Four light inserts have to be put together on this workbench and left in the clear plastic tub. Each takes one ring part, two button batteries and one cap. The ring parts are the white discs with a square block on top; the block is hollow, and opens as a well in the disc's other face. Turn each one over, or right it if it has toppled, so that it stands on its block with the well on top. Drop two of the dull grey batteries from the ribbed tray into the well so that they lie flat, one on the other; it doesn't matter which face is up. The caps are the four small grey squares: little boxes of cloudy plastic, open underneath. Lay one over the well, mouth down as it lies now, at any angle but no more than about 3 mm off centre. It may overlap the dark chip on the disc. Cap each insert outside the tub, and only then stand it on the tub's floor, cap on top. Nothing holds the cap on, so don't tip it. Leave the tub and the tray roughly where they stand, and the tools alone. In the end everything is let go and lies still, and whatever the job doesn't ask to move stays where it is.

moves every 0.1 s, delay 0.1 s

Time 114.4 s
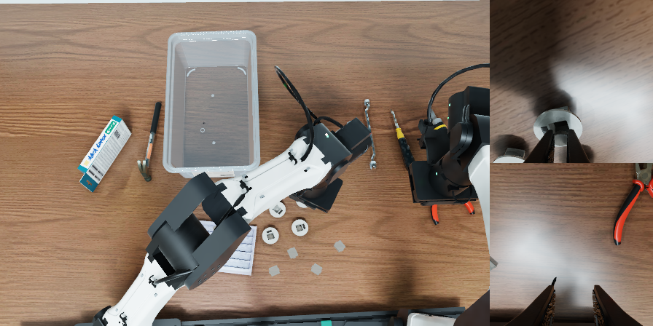C570 R575698307500600498600500502026 L525725313498600497588500452010

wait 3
L501500501
L502500503501499499500
L502500503
L502499502
hold
hold
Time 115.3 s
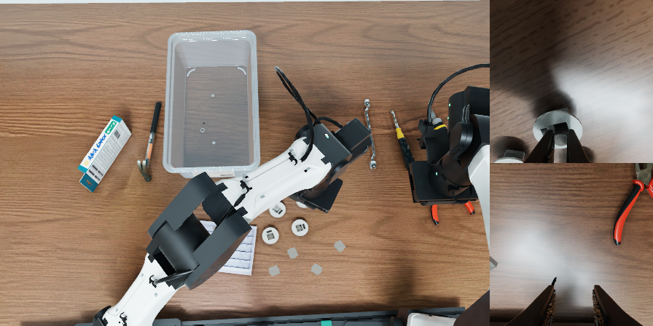C570 R575698307500600498600500502026 L525725313498600497588500452010

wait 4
L504491503502500498510
L507482505503500497510
L505463505503498496506
L503445504504496495500
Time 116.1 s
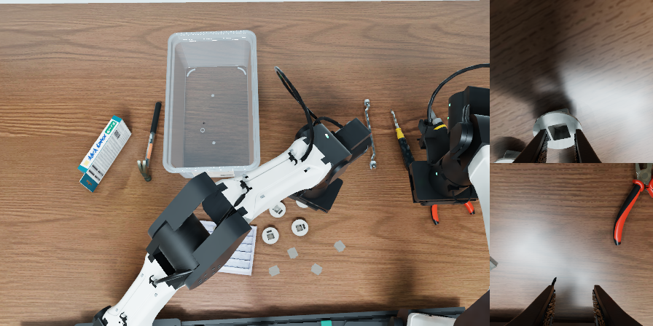C570 R575698307500600498600500502026 L525725313498600497588500452019

L482447490504492495500
L462453476505490495500
L443466464503488496500
L437480463502487497500
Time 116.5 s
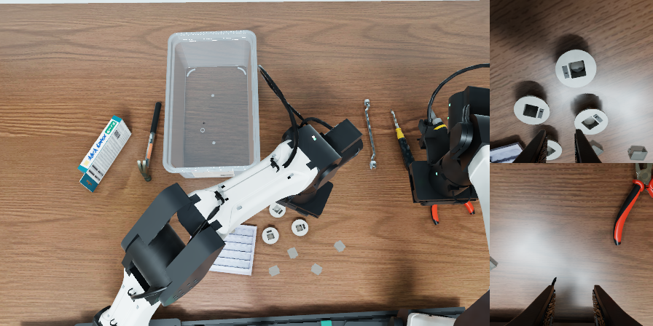C570 R575698307500600498600500502026 L517715306498600497590500457019

L438489465502486498500
L441491466502487498500
L443494466502487497500
L443498466502487497500
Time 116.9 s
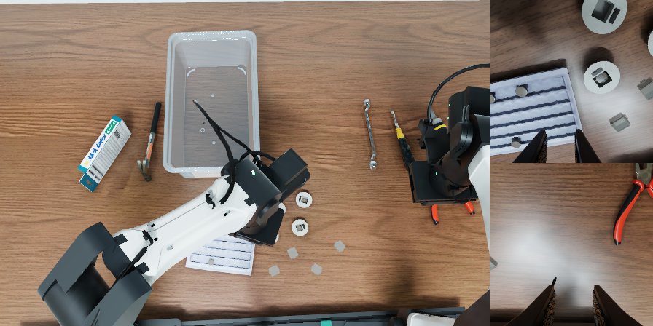C570 R575698307500600498600500502026 L495713293498600496595501468019

L454514472502489498500
L466528479503492497500
L482530489502495499500
L492524496501497500500
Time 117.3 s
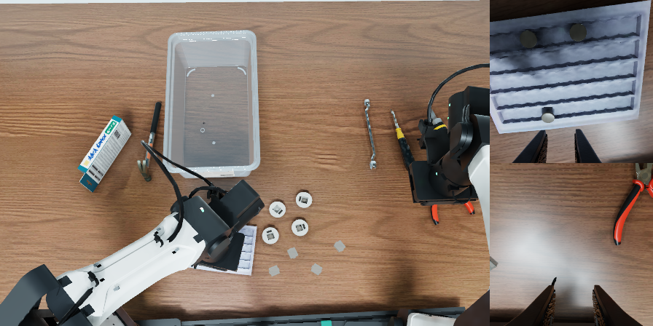C570 R575698307500600498600500502026 L480720284500600498597499476019

L500510504501497499500
L497504502500497500500
L495503500499497501500
L494505499498497502500
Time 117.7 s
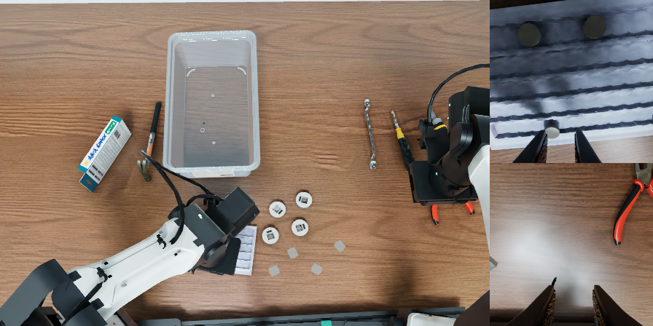C570 R575698307500600498600500502026 L479725283501600498597499478019

L496505499498500502500
L497503500499503501500
L498500501
L498499501
